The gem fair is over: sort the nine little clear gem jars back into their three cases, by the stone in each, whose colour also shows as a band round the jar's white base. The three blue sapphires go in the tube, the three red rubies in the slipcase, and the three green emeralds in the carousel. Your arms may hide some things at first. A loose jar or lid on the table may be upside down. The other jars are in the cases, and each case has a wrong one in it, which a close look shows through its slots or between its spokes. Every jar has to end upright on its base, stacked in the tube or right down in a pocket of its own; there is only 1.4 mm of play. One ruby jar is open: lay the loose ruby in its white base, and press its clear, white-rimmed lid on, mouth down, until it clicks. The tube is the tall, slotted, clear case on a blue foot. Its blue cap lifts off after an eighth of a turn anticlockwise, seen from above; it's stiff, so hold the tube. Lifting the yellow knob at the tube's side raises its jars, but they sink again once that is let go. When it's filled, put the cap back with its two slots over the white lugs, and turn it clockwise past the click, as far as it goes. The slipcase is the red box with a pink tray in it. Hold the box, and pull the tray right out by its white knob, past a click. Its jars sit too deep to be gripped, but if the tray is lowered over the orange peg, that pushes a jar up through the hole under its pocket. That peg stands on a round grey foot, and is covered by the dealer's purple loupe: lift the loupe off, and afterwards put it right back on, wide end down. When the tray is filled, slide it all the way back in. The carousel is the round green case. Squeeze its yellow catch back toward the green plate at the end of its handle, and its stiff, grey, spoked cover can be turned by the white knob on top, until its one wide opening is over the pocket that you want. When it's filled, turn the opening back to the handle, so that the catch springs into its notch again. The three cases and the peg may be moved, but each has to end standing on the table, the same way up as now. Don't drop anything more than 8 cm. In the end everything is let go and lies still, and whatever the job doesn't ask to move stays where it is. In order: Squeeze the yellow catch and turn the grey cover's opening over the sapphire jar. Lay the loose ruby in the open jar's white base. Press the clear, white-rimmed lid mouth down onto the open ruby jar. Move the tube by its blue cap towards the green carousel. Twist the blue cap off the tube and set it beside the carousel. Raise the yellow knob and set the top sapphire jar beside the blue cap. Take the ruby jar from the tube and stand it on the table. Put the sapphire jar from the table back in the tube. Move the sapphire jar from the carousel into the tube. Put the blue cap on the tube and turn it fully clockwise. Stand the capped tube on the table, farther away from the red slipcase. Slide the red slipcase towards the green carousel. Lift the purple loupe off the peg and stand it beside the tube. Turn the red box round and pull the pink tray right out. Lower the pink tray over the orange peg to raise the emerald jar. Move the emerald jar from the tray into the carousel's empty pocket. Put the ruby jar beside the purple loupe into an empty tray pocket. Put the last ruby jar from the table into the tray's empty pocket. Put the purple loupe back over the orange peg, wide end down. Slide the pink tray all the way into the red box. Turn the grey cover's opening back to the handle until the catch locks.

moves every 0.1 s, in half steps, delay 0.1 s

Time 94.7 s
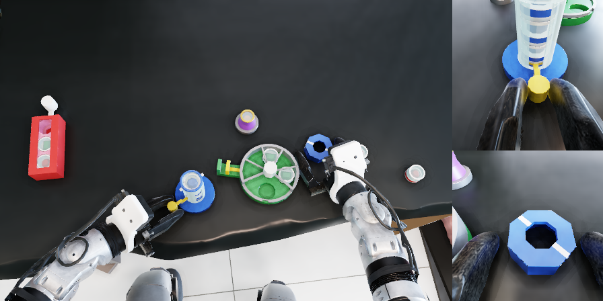C570 R545674315471541586595500532051e558632238 L483673290573546550557497418016e433627231

R496496504500498500460
R496498502500498500460
R498500502500498500460
R500498502500500500460
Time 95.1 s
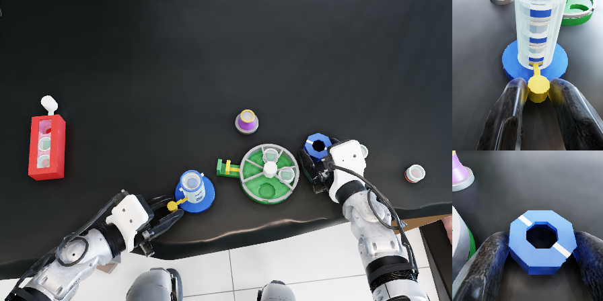C570 R545674315470541586594500533047e558632238 L483673290573546550557497418016e433627231

R500482502
R498466500
R470428483500482502490
R442398469500464504490
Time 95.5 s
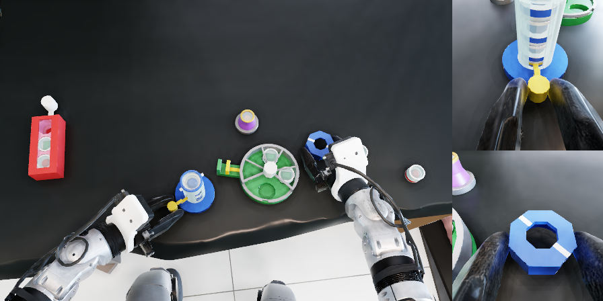C570 R545668314468542585593498536047e562629237 L483673290573546550557497418016e433627231

R414396456500450504490
R397414450499444506490
R397448444497438506490
R398472439496432504490
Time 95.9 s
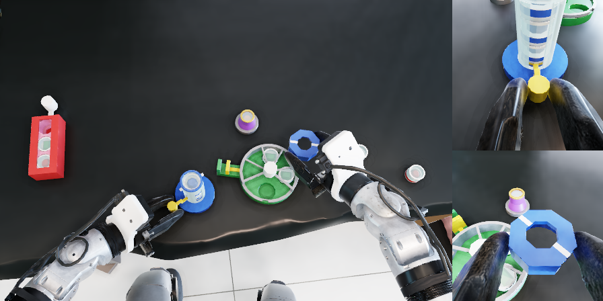C570 R533654307445541573579498561047e569624234 L483673290573546550557497418016e433627231

R398488437498430504490
R400494437502430502490
R400498435502430502490
R404502435500430500490
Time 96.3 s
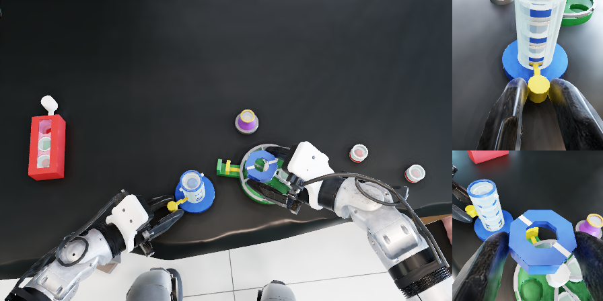C570 R513651295416539538541500591047e568622239 L483673290573546550557497418016e433627231

R441504457500454500490
R478504480500480500490
R500502496
hold
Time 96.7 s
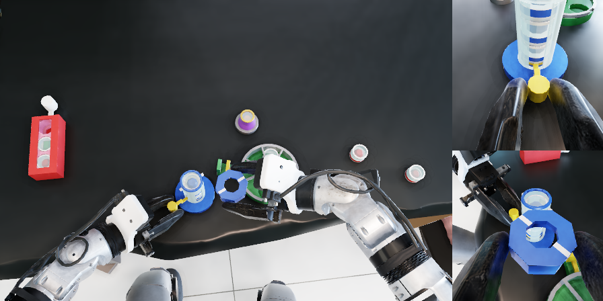C570 R506651290410540520522500598047e565623243 L483673290573546550557497418016e433627231

R498496502
R500498504
R500498502
hold
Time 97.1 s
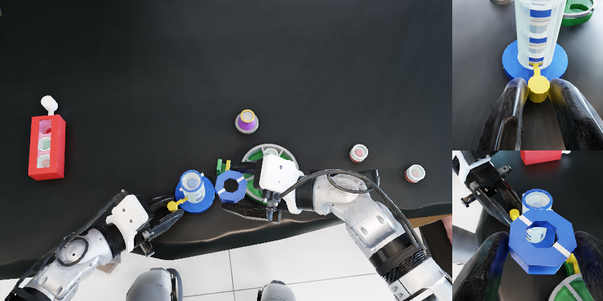C570 R506651290410539520522500598047e565623243 L483673290573546550557497418016e433627231

hold
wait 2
R494498501500498502490
R488498501500496504490
R484498504500494504490
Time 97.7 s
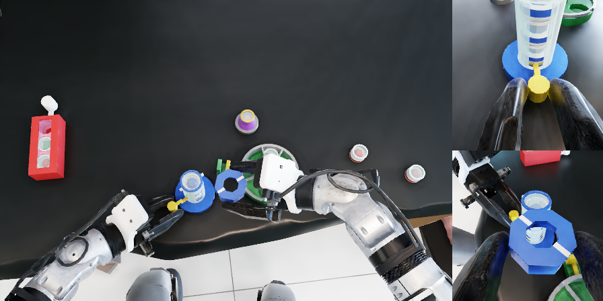C570 R505651290409538520521500598047e565624243 L483673290573546550557497418016e433627231

R484500504500494504490
R484500504500494504490
R484502502501494506490
R484500504501494506490
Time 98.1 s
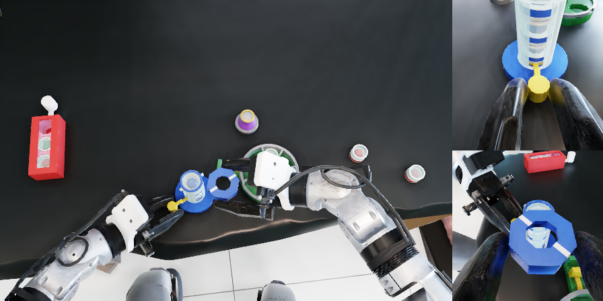C570 R502650291408534517518500598047e562625245 L483673290573546550557497418016e433627231

R484500504501494506490
R484500504500492504490
R488500503500494502490
R488502501500494502490
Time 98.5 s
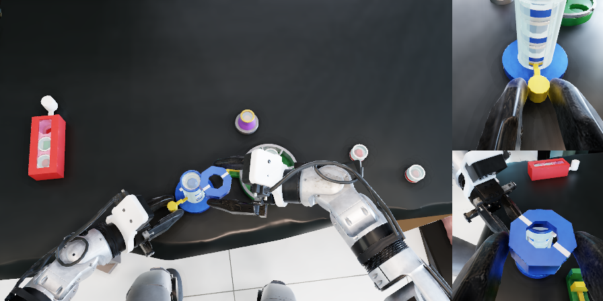C570 R499650292406531514515501599047e560626246 L483673290573546550557497418016e433627231

R486500502500494504490
R484500502501494506490
R484500504501494506490
R484500504500494504490
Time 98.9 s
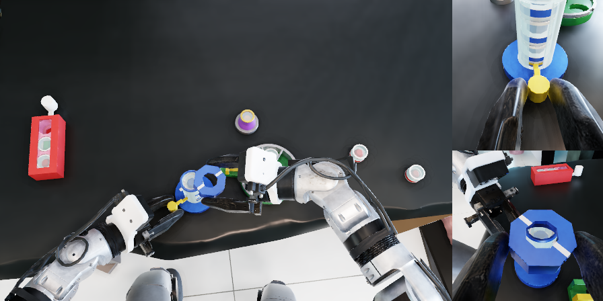C570 R497650292404527511512501599047e557627248 L483673290573546550557497418016e433627231

R484500504500492504490
R484500502500492504490
R484500502500492504490
R484500502500492504490
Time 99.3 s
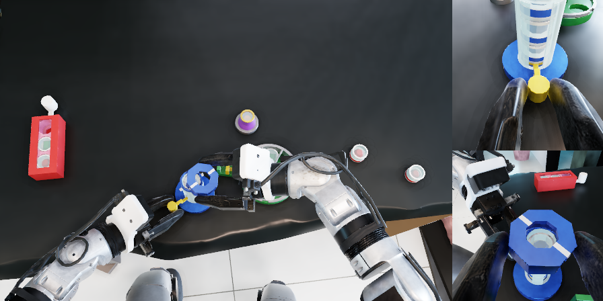C570 R494650293403524508508501600047e555627250 L483673290573546550557497418016e433627231

R486500502500494504490
R492506501
R498512498
R498514498
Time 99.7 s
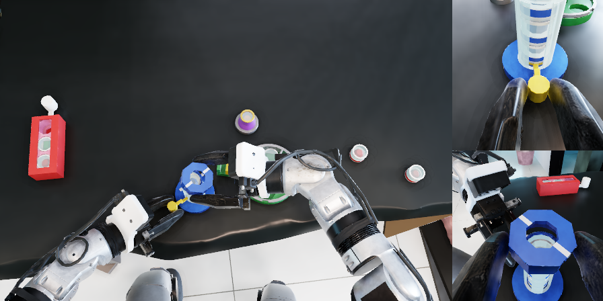C570 R493650293403522506506501600047e552628251 L483673290573546550557497418016e433627231

R498514498
R492514499
R488510497
R490510497499498492490
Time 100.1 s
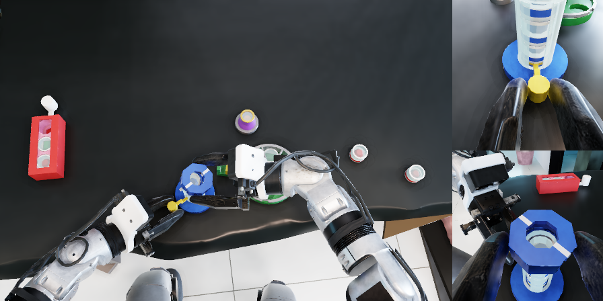C570 R492652293402521506506501600047e551628251 L483673290573546550557497418016e433627231

R494510499500498486490
R494512497498498480490
R496512496497498478490
R496514498497498478490
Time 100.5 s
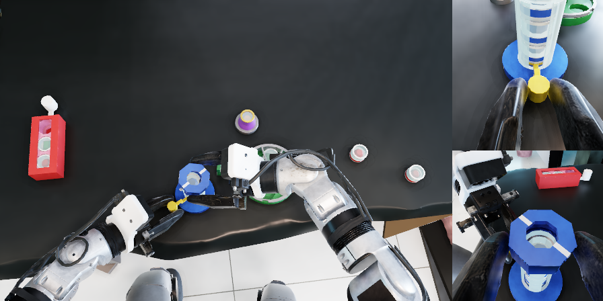C570 R491653294405529506506500600047e551627252 L483673290573546550557498418016e433627231

R498518498497498478490
R500524498496498482490
R502526498496500486490
R502524498497500488490
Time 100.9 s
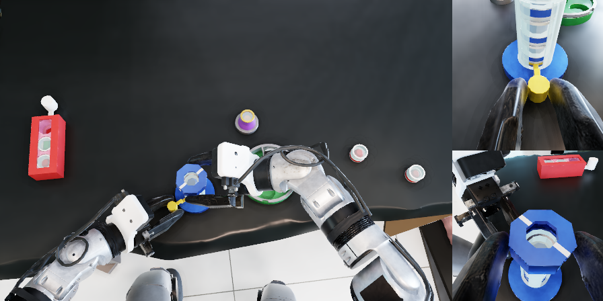C570 R490653294407536505505499600047e552626254 L483673290573546550557498418016e433627231

R502524498497500490490
R504522496495500491490
R500500500500500500490
hold
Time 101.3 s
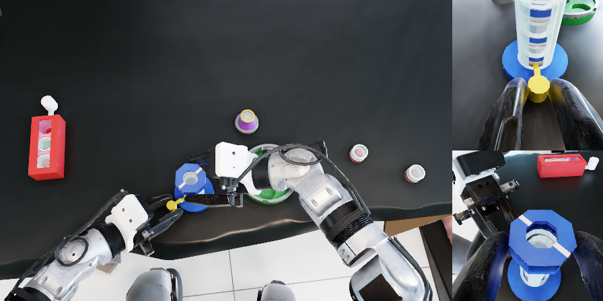C570 R490654294407537505504498600047e552626254 L483673290573547550558498418016e433627231

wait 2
R502510500498500496490
R500516500495500495490
R502516500495500495490
R502522500495502493490
R502526498493502491490
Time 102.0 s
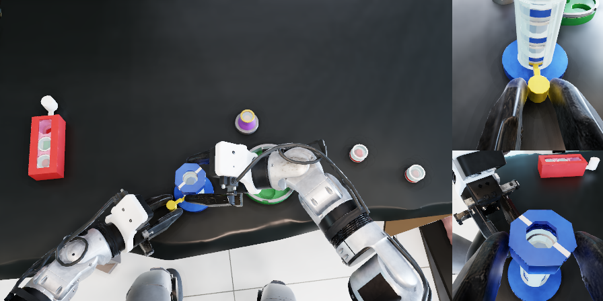C570 R490654294407537504504498600047e551626254 L483673290573547550558498418016e433627231

R502526498493502491490
R500500500500500500490
hold
hold
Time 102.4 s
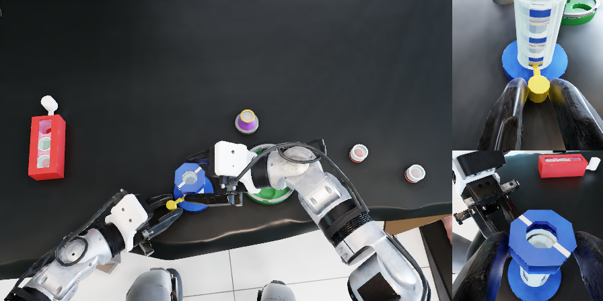C570 R490654294407537504503498600047e551625254 L483673290573547550558498418016e433627231

hold
R500496500
R500486500
R498478500
R496470502
R518476502500500502490 L496500504
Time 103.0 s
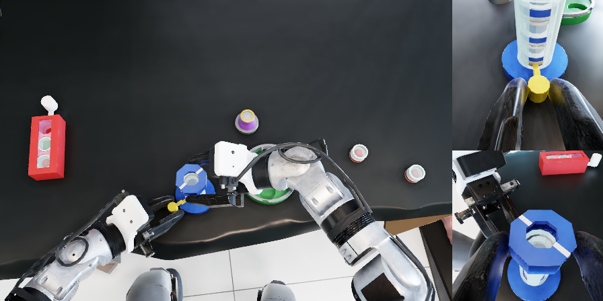C570 R490652294408539504504499600047e553625254 L483673289574547549556497418016e433627231

R542486499500500500490 L496500504
R552492498 L496500504
R544494495498498502490 L496500504
R536494496
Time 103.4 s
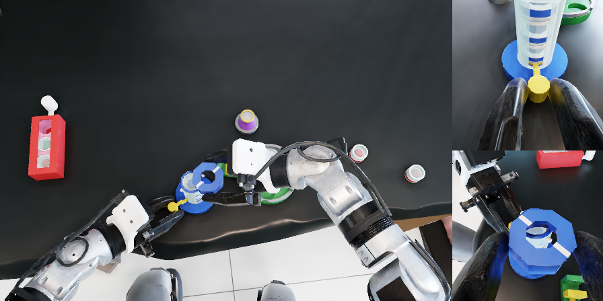C570 R499652294409541504504500600047e557623252 L483673289574547549556497418015e433627231

R522494499
R520496500
R518494500500500502490
R518494502
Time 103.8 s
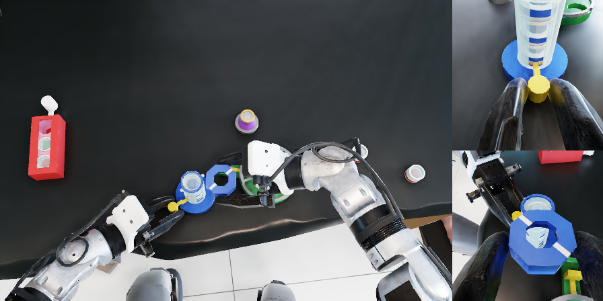C570 R503652293409542504504501600047e559623251 L483673289574546549557497418015e433628231

R514492500
R514494500
R516494500500502502490
R516494502
